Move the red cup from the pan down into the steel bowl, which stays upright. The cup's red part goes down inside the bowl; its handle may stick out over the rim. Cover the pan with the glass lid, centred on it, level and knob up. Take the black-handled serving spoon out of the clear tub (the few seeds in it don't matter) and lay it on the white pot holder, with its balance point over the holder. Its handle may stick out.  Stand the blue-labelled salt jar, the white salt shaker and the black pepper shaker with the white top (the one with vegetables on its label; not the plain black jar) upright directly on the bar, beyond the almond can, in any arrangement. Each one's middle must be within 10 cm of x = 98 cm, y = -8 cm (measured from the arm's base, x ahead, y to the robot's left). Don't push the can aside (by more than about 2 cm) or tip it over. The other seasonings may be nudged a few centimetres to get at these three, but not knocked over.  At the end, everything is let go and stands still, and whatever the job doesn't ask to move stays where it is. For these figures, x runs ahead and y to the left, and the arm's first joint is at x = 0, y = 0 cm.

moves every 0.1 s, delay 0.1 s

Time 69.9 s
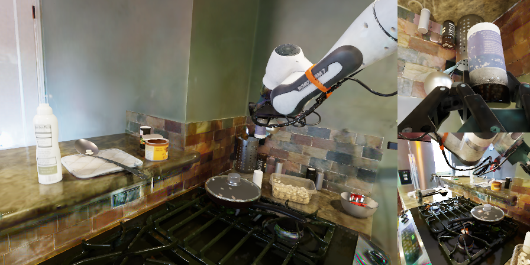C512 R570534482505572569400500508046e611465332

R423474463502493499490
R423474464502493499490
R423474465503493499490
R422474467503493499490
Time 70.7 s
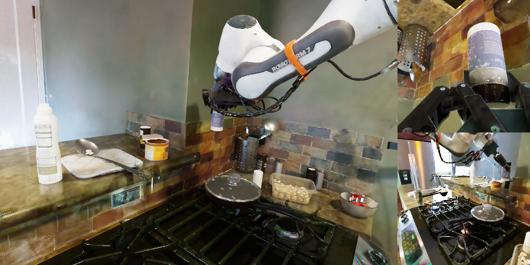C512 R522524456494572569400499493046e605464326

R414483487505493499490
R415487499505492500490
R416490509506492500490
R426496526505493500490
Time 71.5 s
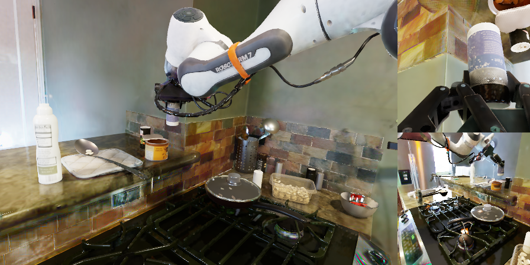C512 R483522455485569571402500479046e585476335

R461509560505492501490
R466507555505493501490
R468506551505493501490
R472504544504493501490
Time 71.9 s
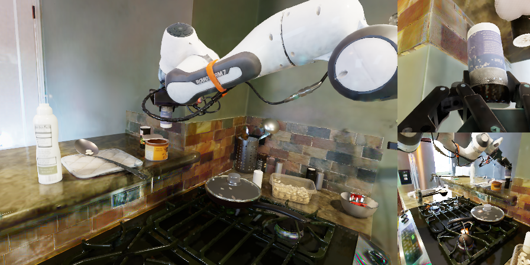C512 R475527469482568571403500475046e576489345

R477502538503494501490
R484499528503496501490
R488495519503497501490
R491494512502497501490
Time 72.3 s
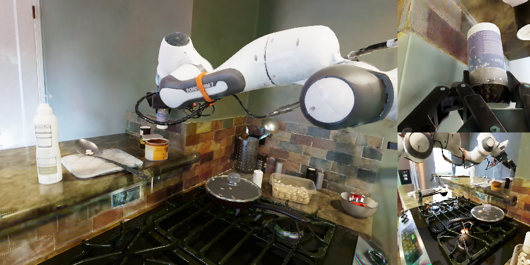C512 R471530477480567571404500472046e572500352

R493493508502497500490
R495493506501497500490
R497494506501497500490
R498495506
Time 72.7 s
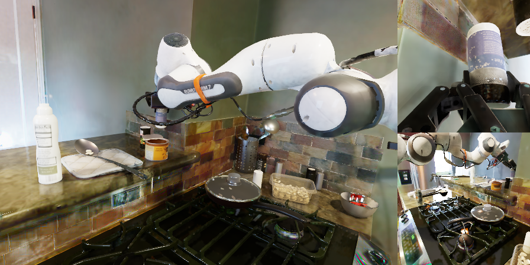C512 R469530479479567571404500471046e571503354

R499497505
R498498502
R498499500
R498499498
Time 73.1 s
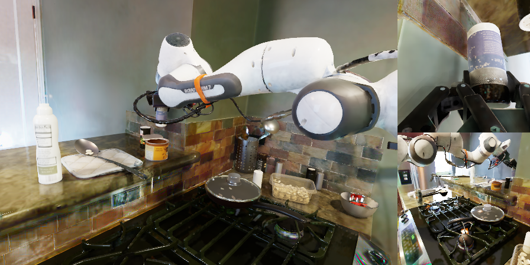C512 R469529480478566572405500470046e571505355

hold
hold
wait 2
R501515498497501499490
R502530497493501498490
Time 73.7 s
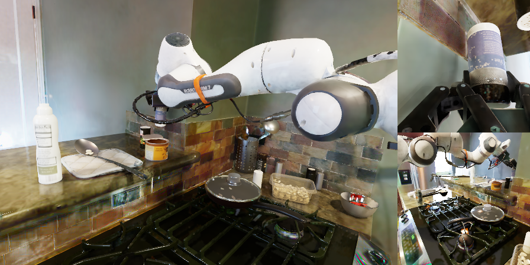C512 R469529480477566571405500470046e571506355

R502547497491502497490
R502558498490502497490
R501554501493501498490
R501546502496501499490
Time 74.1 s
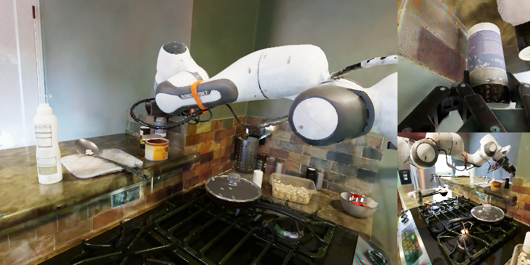C512 R469541478481573566404500471046e570508356

R501531503
R499521502
R499510502
R500504502
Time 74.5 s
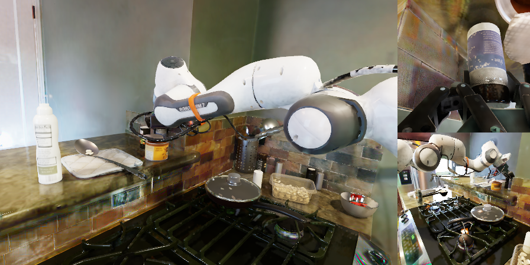C512 R469552479482575563404502471046e569512357

R501501502
R501501502
R501501502501501502514
R501501502501501502514
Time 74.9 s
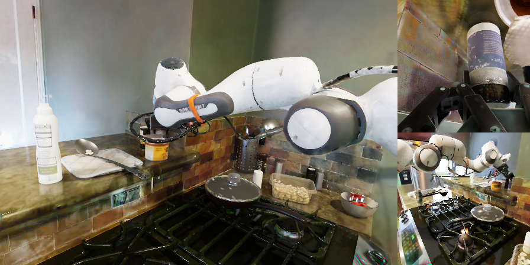C512 R469552479482575563404502471046e569512357

R501501501501501502514
R502502500500501501507
R503502499
R503501498
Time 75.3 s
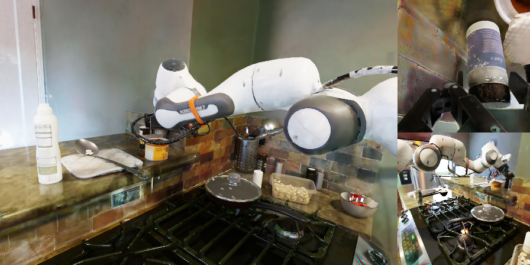C512 R469553479480574564404499471060e569512357

R503499498
R502498499
R501498499
hold
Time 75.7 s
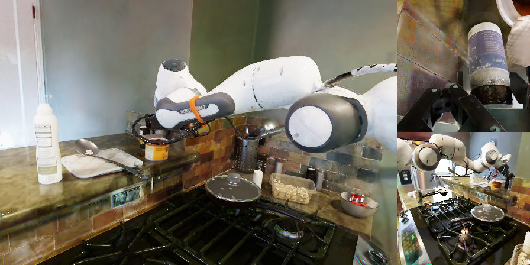C512 R469553479481575564404499472059e569511357

hold
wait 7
R503485494
R504470488
R507457474499501499500
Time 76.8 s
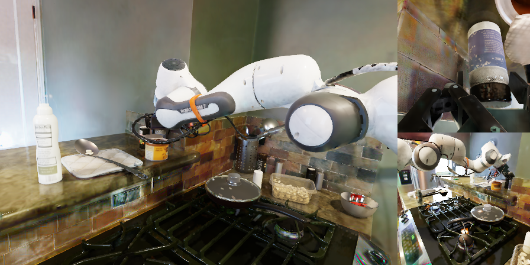C512 R469551479481574564404500471059e570510356

R511450462498502499500
R515459447496504498500
R519471438494505497500
R530489442494505497500
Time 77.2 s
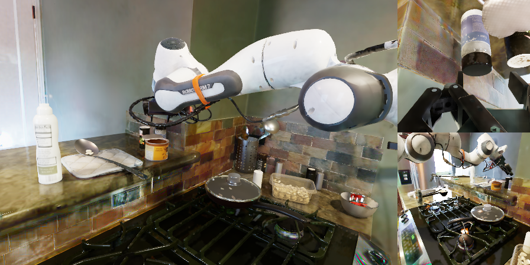C512 R469538470481575564404499473059e572499351

R539501450494505497500
R552511466495504498500
R560516476496503499500
R566518486
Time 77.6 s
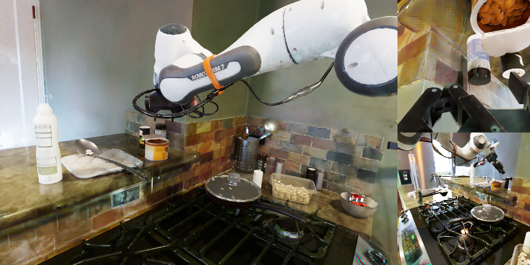C512 R477536456487578561402501478059e578485341

R568520490498499501500
R571522493
R573523496
R575523499500497501500
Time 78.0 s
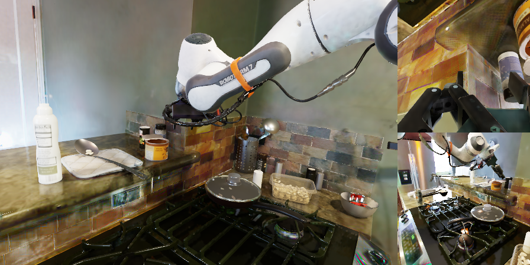C512 R496542456489580559402501480059e589475337

R576523501500496501500
R577523503500495501500
R577523506500495501500
R578523508501495502500
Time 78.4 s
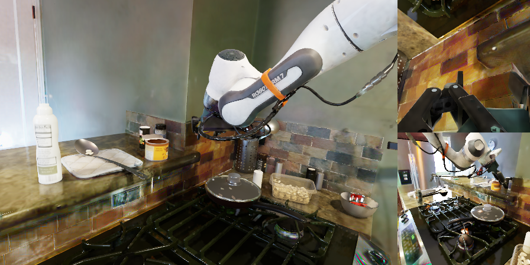C512 R519551457489580559402501479059e599469334

R577523509502495502500
R577523510502495502500
R577523511503495501500
R576524513503495502500
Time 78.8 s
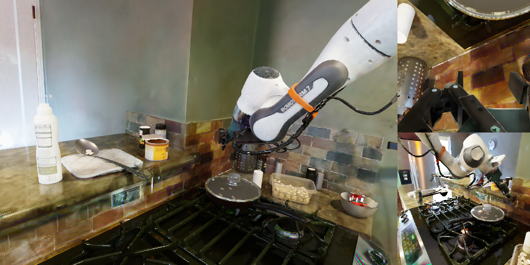C512 R543561460487580558403501477059e606466333

R575524515504495502500
R574527518506495502500
R572529521507496502500
R558531526507497502500
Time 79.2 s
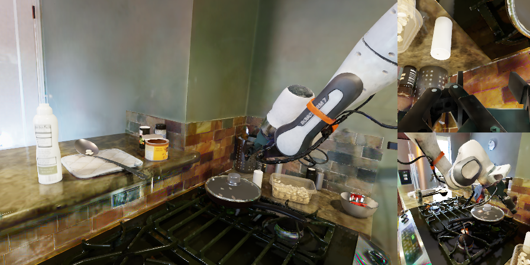C512 R567570463485579559403500474059e612466336

R546533530507497502500
R526523527506498502500
R510513522505498502500
R500502518504498501500
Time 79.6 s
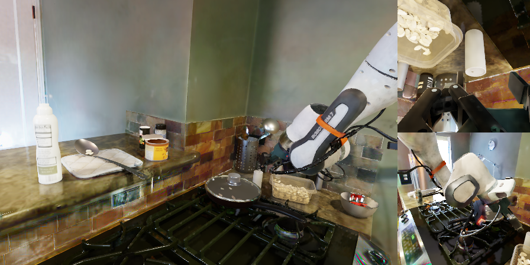C512 R581580467483577562404500473059e616469343

R497495517504498501500
R498492517504499501500
R502493517504499500500
R503496515
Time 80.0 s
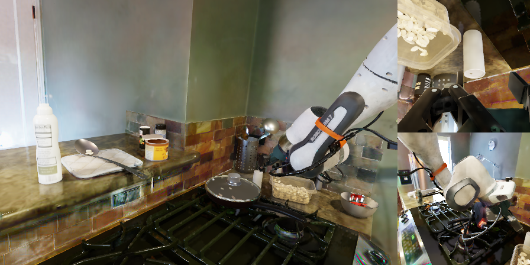C512 R580580468481576562404500472059e616470345

R502499511
R500502506
R499502503
hold
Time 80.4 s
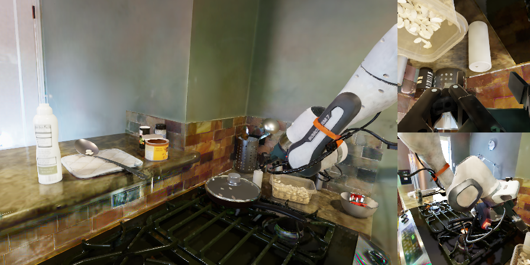C512 R581579471481574564404501471059e616471346

hold
R500498498
R500498498
R500499498
R500499498
R500499498
R500499498
R500499498
R497510508
R494521517
R492529524
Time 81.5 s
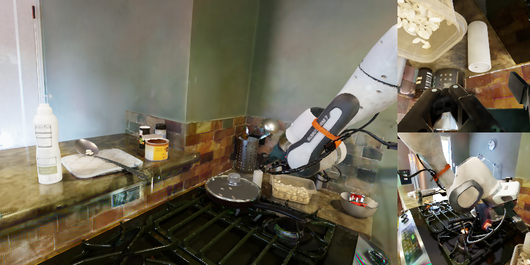C512 R581580472481574564404500471059e616472348

R492534530
R493532530
R495528528
R495523525
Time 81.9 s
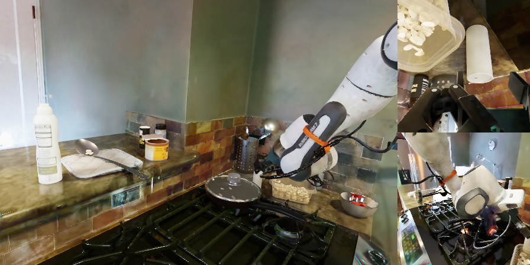C512 R579588477481575563404500471059e613476354

R496520523
R496519522
R496519521
R497515517
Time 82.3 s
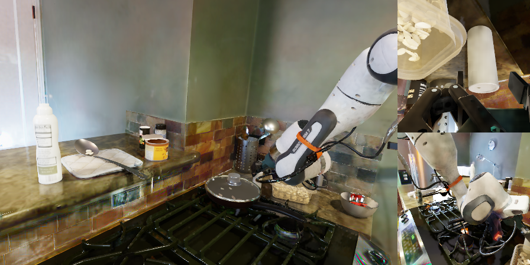C512 R577593482481575563404500471059e612481359

R498511513
R499507510
R500504507
R500503505
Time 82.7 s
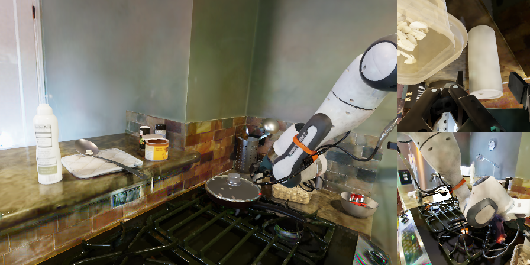C512 R577595484481575564404500471059e611484362

R500502503
hold
hold
hold
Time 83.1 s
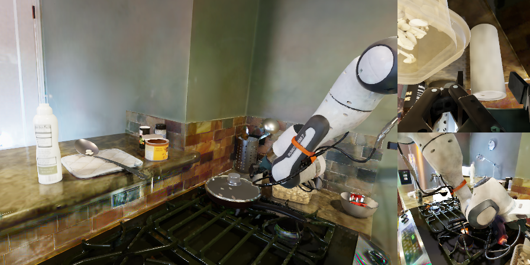C512 R577596486481574564404501471059e610485363

hold
hold
R501500499499501501460
R501500499499501501460
R501499499499501501460
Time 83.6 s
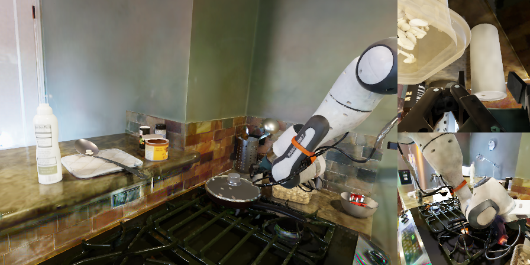C512 R577596486481574564404501471051e610485363

R500499499499500501460
R500499498499500501462
R500499498499500501462
R500487498499500500462
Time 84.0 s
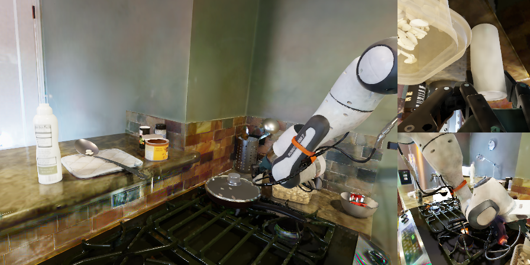C512 R577596486481574564404500471039e611485363

R499474498
R486456492499498499490
R473440486499496499490
R458432478498493498490
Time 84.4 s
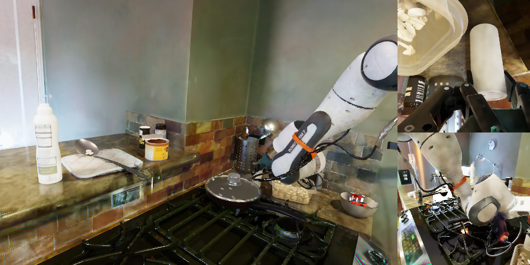C512 R575591486480574564404499471039e612483361

R450430471497492498490
R446433466497492497490
R447437464497492496490
R446442464497493496490
